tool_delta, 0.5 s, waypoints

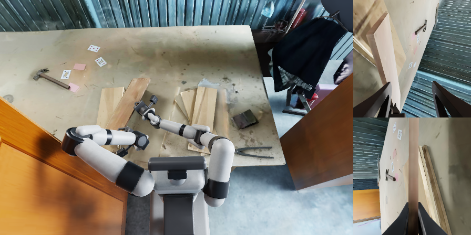R -265 1142 693, -58 40 71, 41 90 -16, 10. L -306 1060 466, -74 38 55, -39 -92 12, 50. Camera 1292, -1 89 46, 100 2 0

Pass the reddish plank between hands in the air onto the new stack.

R507490501503502501490 L502500500500501501501
